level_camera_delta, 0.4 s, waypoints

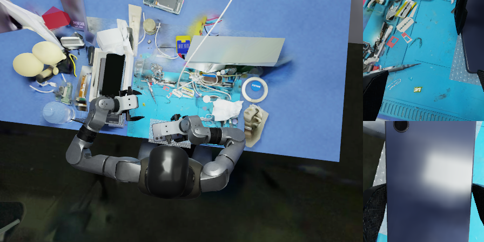R -30 1371 15, -41 91 -10, -16 4 99, 75. L -150 1279 105, 73 68 6, 12 -4 -99, 82. Camera 1409, 0 100 4, 100 0 0

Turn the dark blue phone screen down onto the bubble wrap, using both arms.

R498496508503502501459 L490503510502494503500
